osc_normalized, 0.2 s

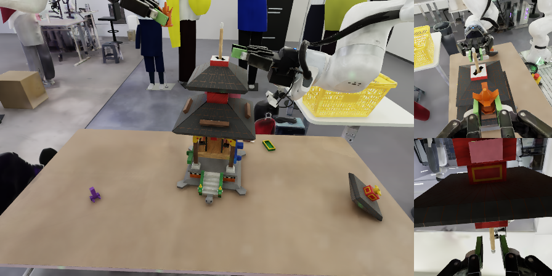R 524 -46 422, 8 98 17, -100 8 0, 28. L 522 139 496, -7 -87 -49, -100 9 -1, 24. Camera -101 18 577, 82 1 -57, 3 -100 2

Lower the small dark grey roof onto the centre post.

[0.003, -0.018, 0.001, 0.000, 0.000, 0.000, 0.35, 0.000, 0.000, 0.000, 0.000, 0.000, 0.000, 1.00]
